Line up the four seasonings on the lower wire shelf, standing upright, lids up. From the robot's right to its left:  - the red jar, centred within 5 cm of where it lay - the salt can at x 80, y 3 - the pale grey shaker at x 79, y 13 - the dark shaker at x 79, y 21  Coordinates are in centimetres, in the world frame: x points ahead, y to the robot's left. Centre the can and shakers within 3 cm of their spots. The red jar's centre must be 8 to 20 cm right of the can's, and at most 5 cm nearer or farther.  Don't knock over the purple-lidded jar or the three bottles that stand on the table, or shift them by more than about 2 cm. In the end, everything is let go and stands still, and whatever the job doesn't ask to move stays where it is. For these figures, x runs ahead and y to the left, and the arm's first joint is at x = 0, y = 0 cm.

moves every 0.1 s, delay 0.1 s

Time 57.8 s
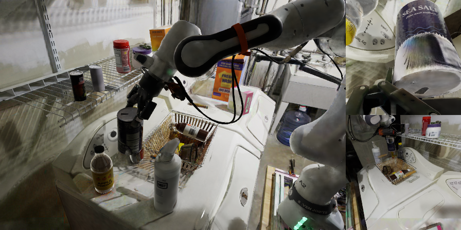C531 R467589391447581475542499409086e617518388

R496413525499509502490
R497411526499510502490
R497432517499507502490
R497432518499507502490
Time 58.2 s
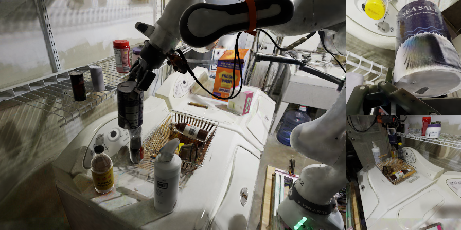C531 R467568400445581480533499406086e619518388

R495432522499511502490e496500497
R493424530500514503490e490499490
R489427538501518503490
R486434542501520503490
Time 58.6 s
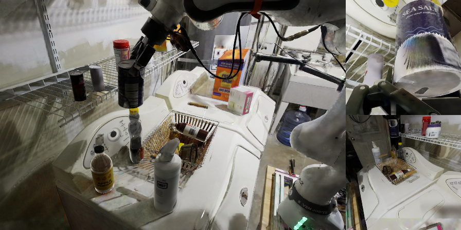C531 R467552408442580485522497402086e618518386

R481450542502523503490
R477462539502524503490
R474476536503525503490
R473487536504525502490
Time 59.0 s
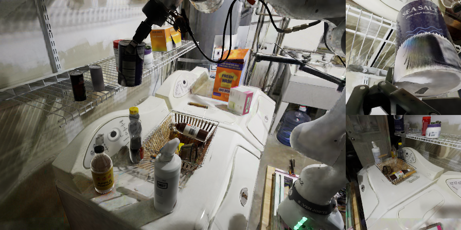C531 R464544422438578496500495400086e611518379

R471495538505526502490e443517447
R470499540505526502490e441522455
R467500542506525503490
R464499542506523504490
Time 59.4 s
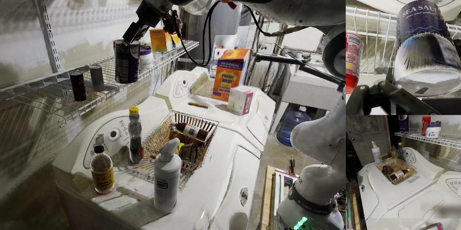C531 R459548433440579512476496403086e598522368

R460498537505518504490
R459496530504514504490
R461494523504510504490
R465492516503506504490
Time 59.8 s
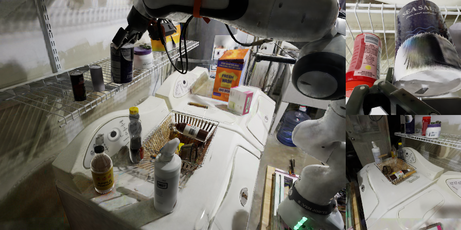C531 R451552443443579524460499408086e586528364

R469490509502503504490
R473488505501501504490
R478486503500500504490
R481486502500499504490
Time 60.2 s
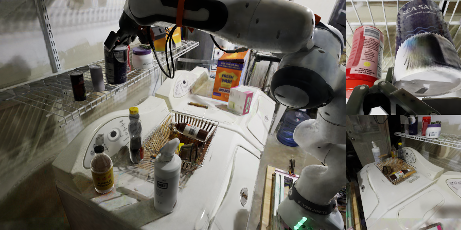C531 R445554445444578527458501409086e579533365

R485489501500499503490
R487492500500499503490
R489495499500499503490
R489497499500499503490
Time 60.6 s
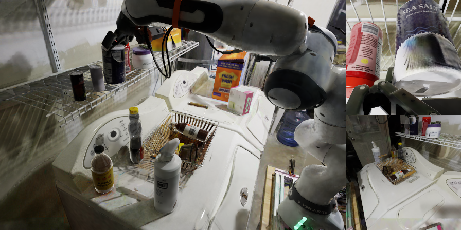C531 R443554446443578527458501409086e577535366

R490497499500499503490
R490497499500499503490
R490497499500499503490
R490497499500499503490
R490497499500499503490
R490497499500499503490
R491497499
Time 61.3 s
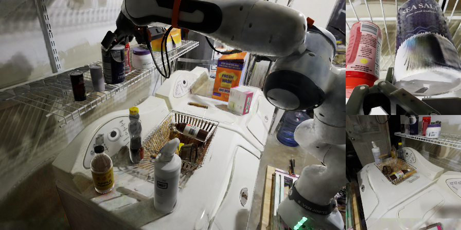C531 R442554446443577527458500409086e576535366

R494497499
R497497499
R500497499
R501497500
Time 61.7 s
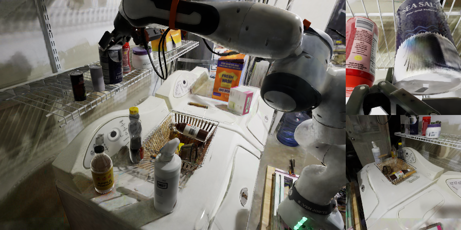C531 R440554446441577527458500409086e575536366

R502497500
R502497500
R502497500
R502497500500500500514
R502497500
R502497500
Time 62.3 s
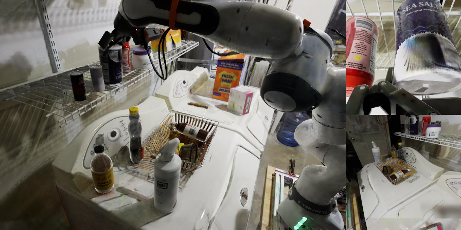C531 R440554446441576527458500409088e575536366

R502498500
R503503500
R503507500
R503508500
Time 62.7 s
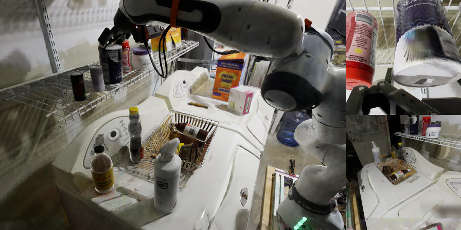C531 R440551446440575527459500409088e576536367

R503508500
R503507500
R502506499
R501497499501500502500
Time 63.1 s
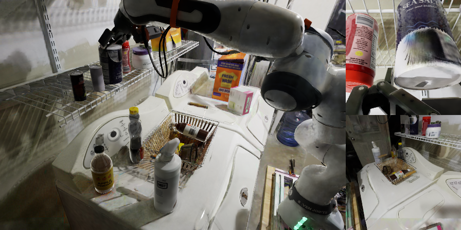C531 R440553446441576527459499409088e576536367

R500488499503499506500
R506478497503499508500
R514471493503499508500
R526473488502500506500
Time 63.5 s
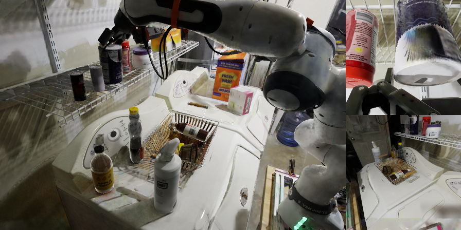C531 R440549446437572528459500409088e578533365

R535478484501500504500
R540485482
R540491481
R531498486
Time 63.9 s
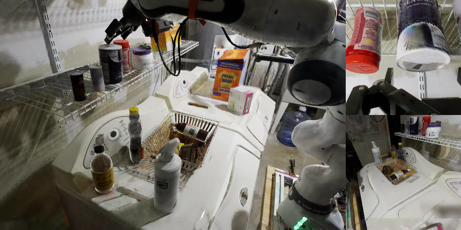C531 R450541441436570530459501409088e588527360

R526500488
R522501491
R520499492
R517497492
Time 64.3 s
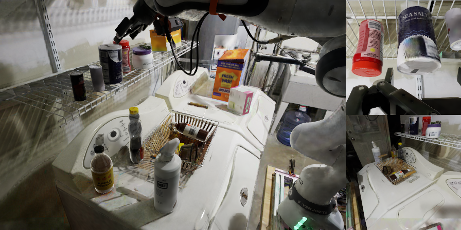C531 R458541438435571528460500408088e597523358

R512498495
R510498497
R509498499
R509497499
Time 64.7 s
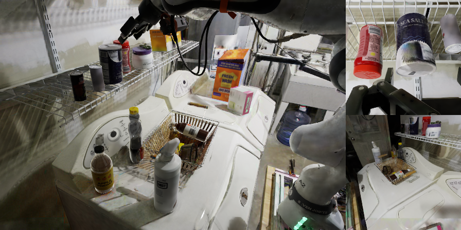C531 R461540436435571527460499408088e601521357

R509496499
R509496499
R508496499
R505497500
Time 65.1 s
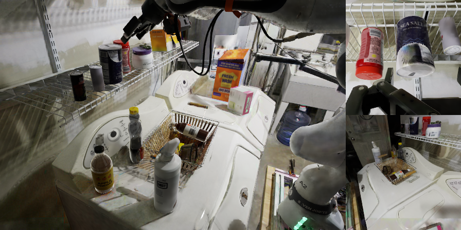C531 R463540435435571527460498408088e603520356

R503497501
R502498502
R502497502
R502497503
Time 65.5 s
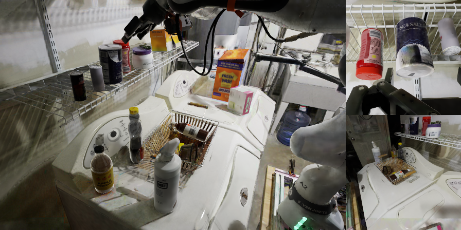C531 R464540434435571527460498408088e604520355

R502497502
R501498502
hold
hold
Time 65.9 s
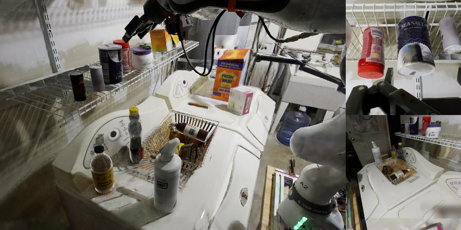C531 R464539435435570528459499409088e604520355

hold
hold
hold
hold
